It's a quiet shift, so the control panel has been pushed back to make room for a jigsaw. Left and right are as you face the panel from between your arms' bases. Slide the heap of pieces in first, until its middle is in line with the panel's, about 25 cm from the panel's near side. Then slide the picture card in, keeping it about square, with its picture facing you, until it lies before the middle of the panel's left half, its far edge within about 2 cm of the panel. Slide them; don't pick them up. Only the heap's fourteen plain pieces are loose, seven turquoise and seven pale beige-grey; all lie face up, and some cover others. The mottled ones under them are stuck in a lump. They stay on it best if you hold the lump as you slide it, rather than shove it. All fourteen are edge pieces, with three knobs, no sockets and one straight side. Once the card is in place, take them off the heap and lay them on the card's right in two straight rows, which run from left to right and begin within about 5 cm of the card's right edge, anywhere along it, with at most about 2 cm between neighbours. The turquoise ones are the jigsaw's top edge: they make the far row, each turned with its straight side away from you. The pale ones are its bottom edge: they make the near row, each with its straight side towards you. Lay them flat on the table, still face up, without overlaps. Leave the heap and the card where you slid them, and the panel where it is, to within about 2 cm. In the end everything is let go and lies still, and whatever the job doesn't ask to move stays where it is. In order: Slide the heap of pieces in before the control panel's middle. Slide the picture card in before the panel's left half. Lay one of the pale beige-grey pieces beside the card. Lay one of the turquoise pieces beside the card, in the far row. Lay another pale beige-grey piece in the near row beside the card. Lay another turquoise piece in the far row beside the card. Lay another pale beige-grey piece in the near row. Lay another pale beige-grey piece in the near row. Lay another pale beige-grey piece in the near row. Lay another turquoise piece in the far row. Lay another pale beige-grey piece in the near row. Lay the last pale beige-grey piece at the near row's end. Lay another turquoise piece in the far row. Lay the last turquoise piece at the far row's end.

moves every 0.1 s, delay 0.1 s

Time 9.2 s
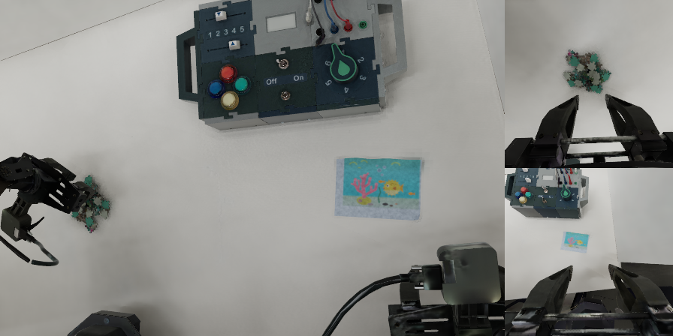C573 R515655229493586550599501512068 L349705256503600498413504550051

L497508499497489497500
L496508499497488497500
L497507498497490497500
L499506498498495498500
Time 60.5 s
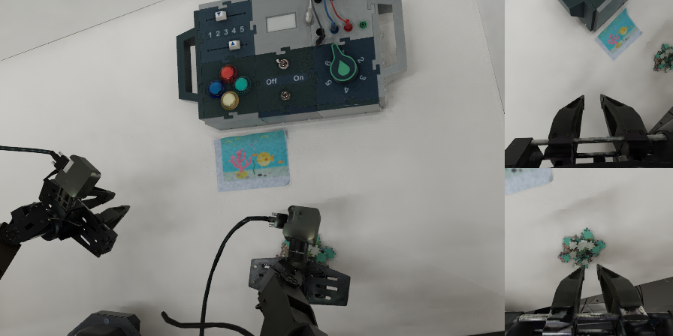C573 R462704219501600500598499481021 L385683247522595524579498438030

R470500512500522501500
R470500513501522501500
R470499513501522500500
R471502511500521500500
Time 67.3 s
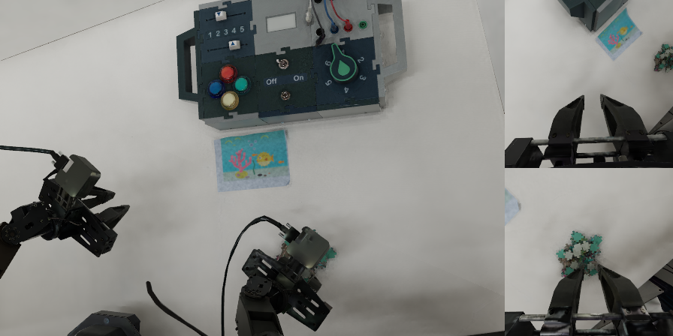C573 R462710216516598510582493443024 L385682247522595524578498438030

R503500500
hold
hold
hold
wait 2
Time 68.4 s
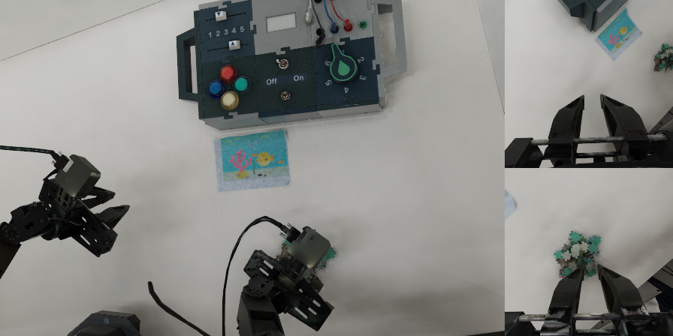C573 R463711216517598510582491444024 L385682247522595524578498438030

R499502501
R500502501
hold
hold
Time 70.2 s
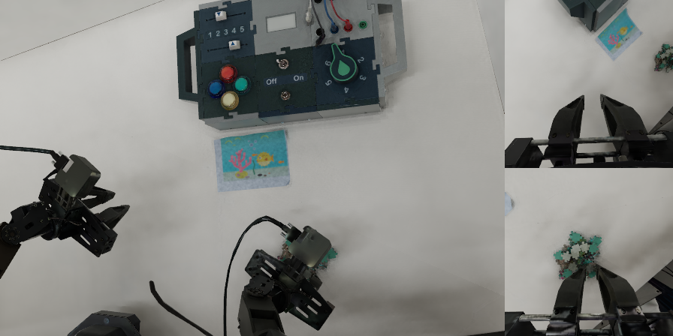C573 R463711216518598509582490444016 L385682247522595524578498438030

R498494501
R497494501
R497495501
R496495502
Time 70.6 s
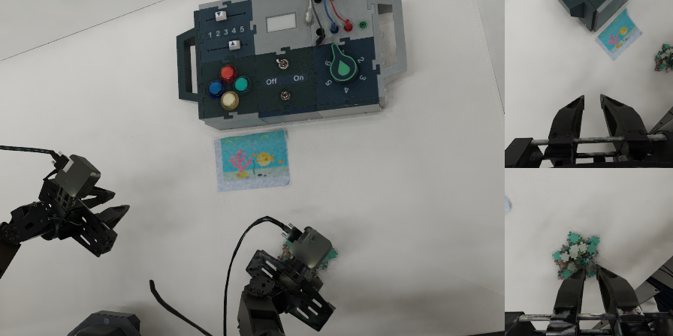C573 R464711216518598509582490444016 L385682247522595524578498438030

R497496502
R497495502
R497497501
R498498501
hold
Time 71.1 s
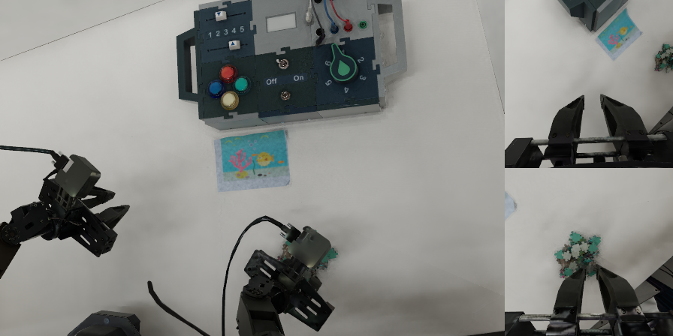C573 R463710216517598509582491444016 L385682247522595524578498438030

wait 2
R498494500
R498489499
R498491500496477498500
R499496500492454495500
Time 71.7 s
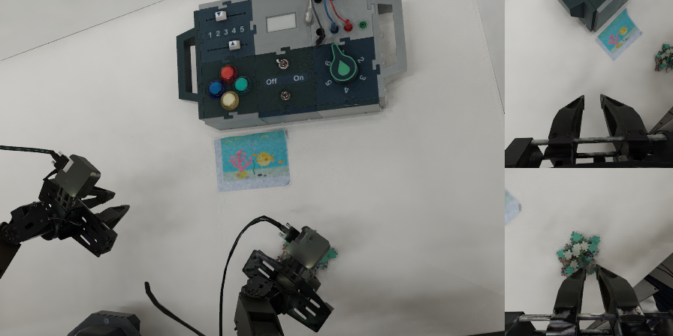C573 R463707216517598510587489453016 L385682247522595524578498438030

R499499500490442494500
R499500500489440494500
R498499500489439494500
R499500500489440494500
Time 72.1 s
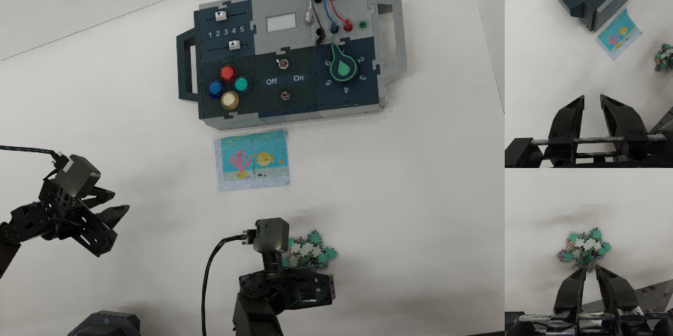C573 R462707216518598510593480530016 L385682247522595524578498438030

R498500500489440494500
R498500500489440494500
R499499510491457497500
R499498519494473501500
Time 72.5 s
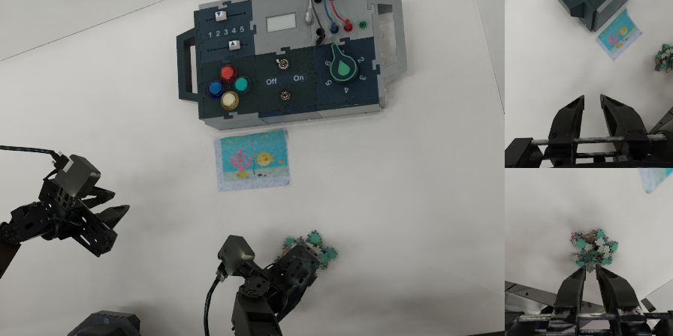C573 R462707217517598510546483587016 L385682247522595524578498438030

R499499532495485503500
R499501540496488504500
R498503536497491504500
R499505535497492503500
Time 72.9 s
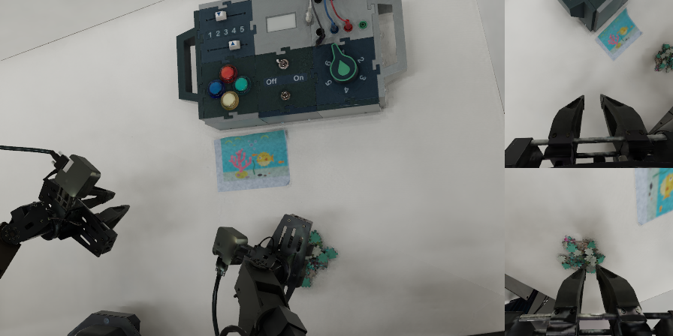C573 R462706229512599508530489595016 L385682247522595524578498438030

R498506536497490503500
R498506537497490503500
R499506539497491503500
R499505540497491503500
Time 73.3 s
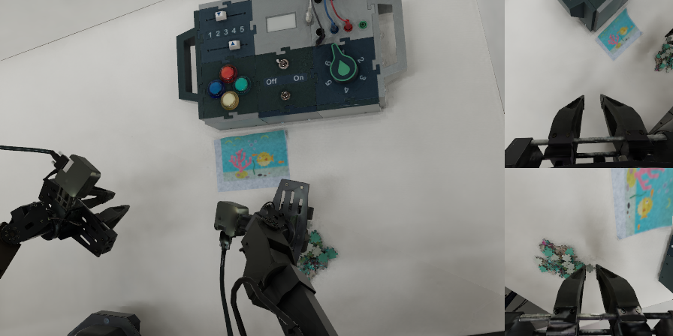C573 R462707242508600506515492599016 L385682247522595524578498438030

R499506536497491503500
R498505523498495502500
R498505519499495502500
R497507516498492503500
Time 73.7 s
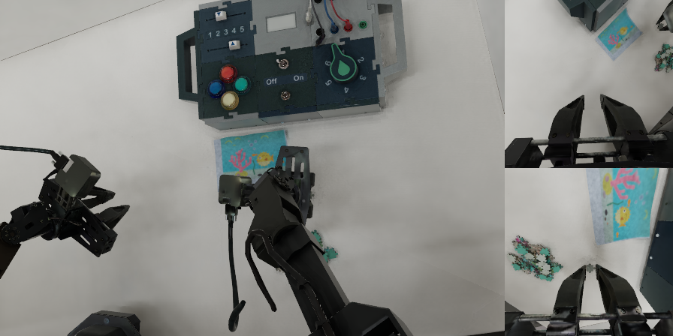C573 R462708252505600505506495600016 L385682247522595524578498438030

R498508517498493503500
R499507516499495502500
R498505511499497502500
R497506506499497502500
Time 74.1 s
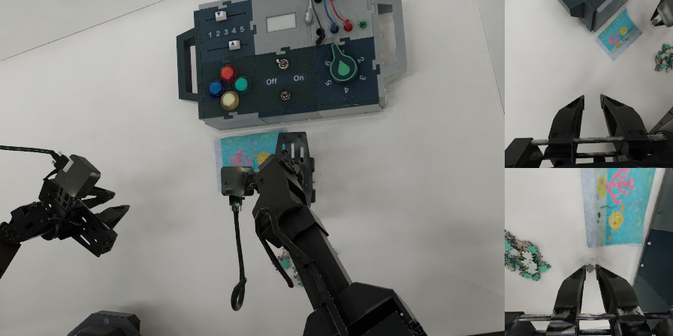C573 R462709257502600504497496600016 L385682247522595524578498438030

R498508504499497501500
R498510503
R498510504500498501500
R498508503
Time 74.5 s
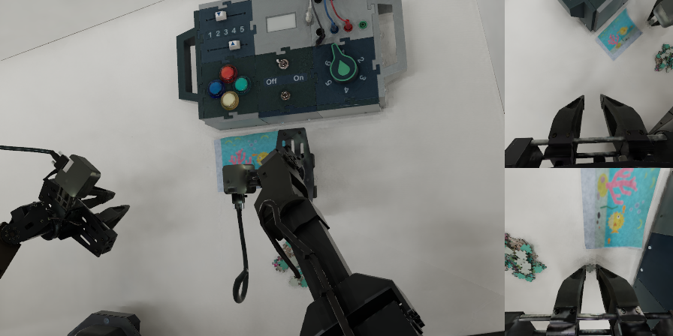C573 R462712258501600503493497600016 L385682247522595524578498438030

R499506501
R499504500
R498503501
R498505500
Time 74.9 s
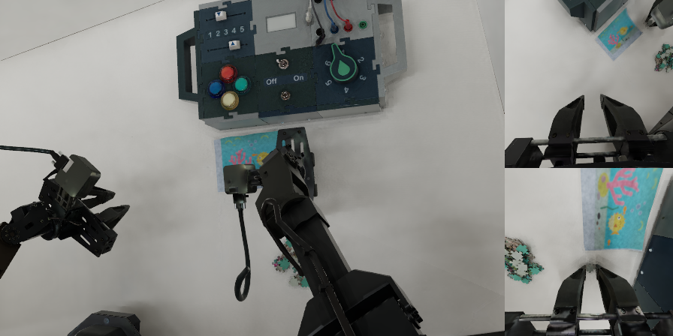C573 R462713259501600503493497600016 L385682247522595524578498438030

R498505500
R499504500
R499504501
R499504501
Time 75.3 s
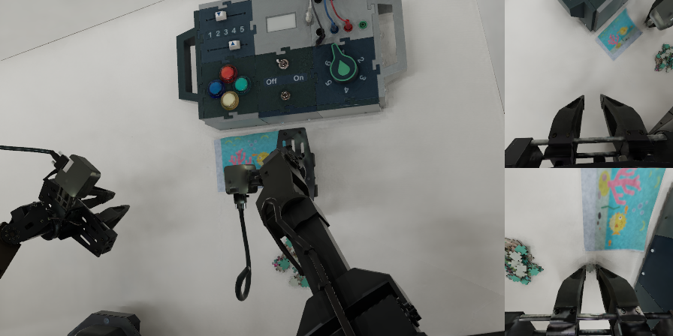C573 R462713259501600503493497600016 L385682247522595524578498438030

R499504500
R498502501
R498502500
R498502500
R499502500
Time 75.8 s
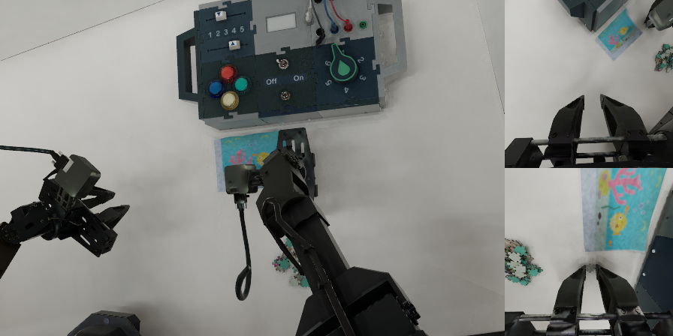C573 R462714259501600503493497600016 L385682247522595524578498438030

hold
hold
hold
hold
R500501500
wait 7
R500501500
R501503499
R501503499
R500503499
R500502500
R500502500
R500503499
R501503498
R500503499
R501503499
R501503499
R501503499
R501503499
R502503499
R501503498
R501503499
R501502499
R501502499
R501502499
R501501499
R501500498
R500500499499500500514
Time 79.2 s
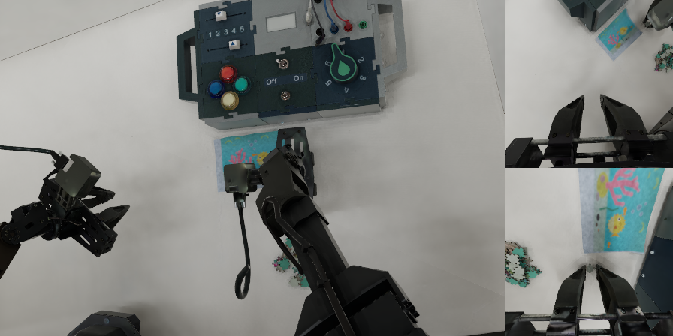C573 R461714259500600503493497600016 L385682247522595524578498438030

R501500499499500500507
hold
R501500498
R501500498
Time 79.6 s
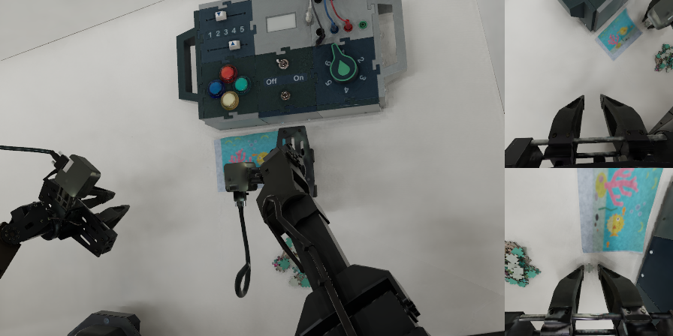C573 R461714259500600503493497600024 L385682247522595524578498438030

R501500498
R501500498
R501498499
R501497498
R501493499
R500489500
R499489500
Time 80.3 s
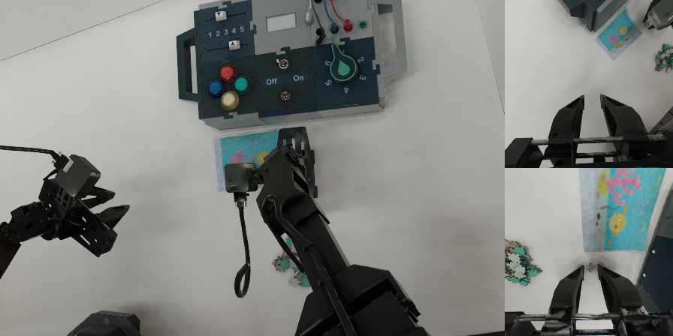C573 R462714258501600502493499600023 L385682247522595524578498438030

R498490501
R498491502
R498491502
R499491502
R498491502
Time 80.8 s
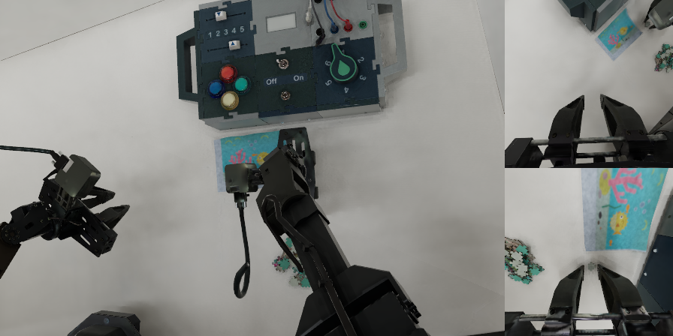C573 R462713259501600502493498600023 L385682247522595524578498438030

R499495501
R500498500
hold
hold
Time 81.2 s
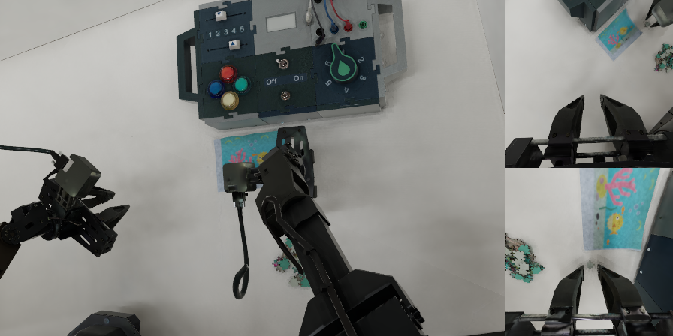C573 R462712259500600502493498600023 L385682247522595524578498438030

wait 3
R500492498500499500500
R500485495500498500500
R501485486499490500511
R502490478498483500511
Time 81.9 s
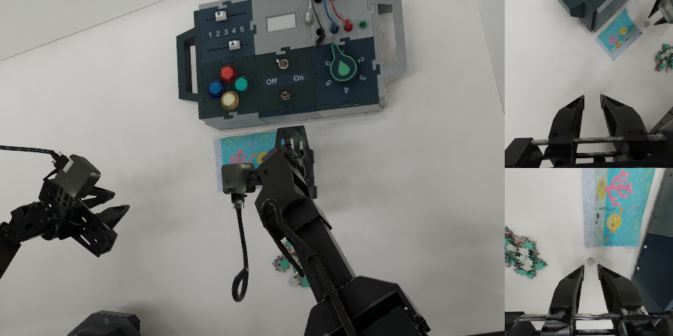C573 R463708258500600503489497599027 L385682247522595524578498438030

R501495472498478499507
R501498470498478499500
R501501469498477500493
R501501470498478500493
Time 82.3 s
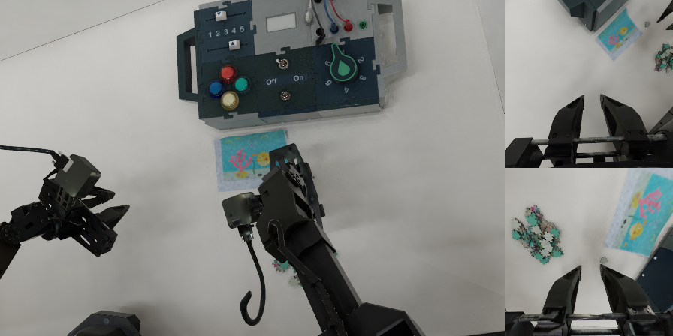C573 R464706249500600500466500594033 L385682247522595524579498438030

R503503470498478500500
R502503472498479500500
R501503479498486500500
R501504482498488500500
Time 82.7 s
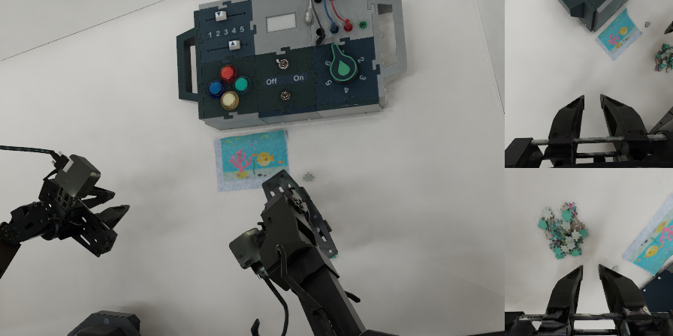C573 R465706239500600499441501581028 L385682247522595524579498438030

R502506483499488500500
R502506484499488500500
R501506485498490500500
R501505490499494499500
